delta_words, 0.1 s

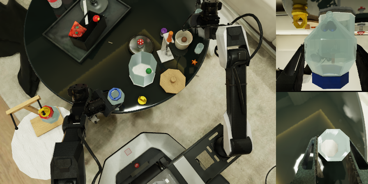R 291 939 677, -8 63 77, 99 -1 11, 31. L -95 896 248, 65 57 50, -61 0 79, 66. Camera 992, 0 96 29, 100 0 0

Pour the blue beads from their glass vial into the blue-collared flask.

R right 4 down 15 near 2 cw 1 close 13 L right 0 tipaway 0 close 14
